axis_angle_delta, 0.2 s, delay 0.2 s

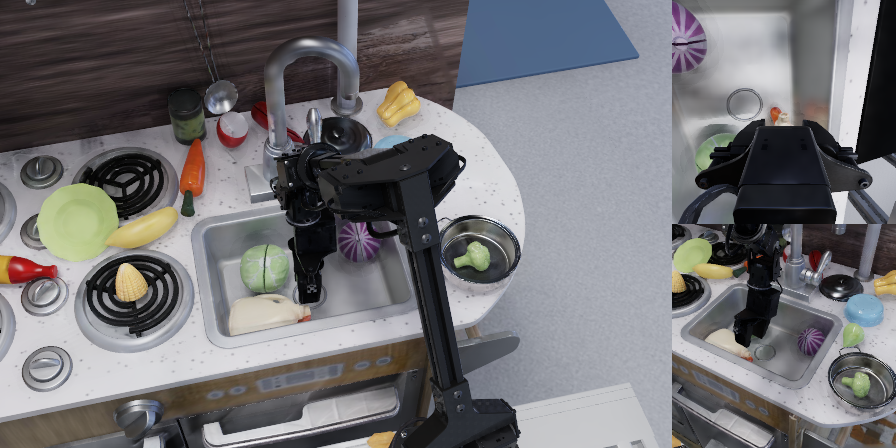R 291 86 7, -31 3 -95, -95 4 31, 35. Camera -253 166 862, 58 -12 -80, -21 -98 0

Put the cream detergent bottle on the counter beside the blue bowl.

position: -0.4 0.3 -1.2; rotation: -0.24 0.34 -0.91 3.9; gripper: 3.4
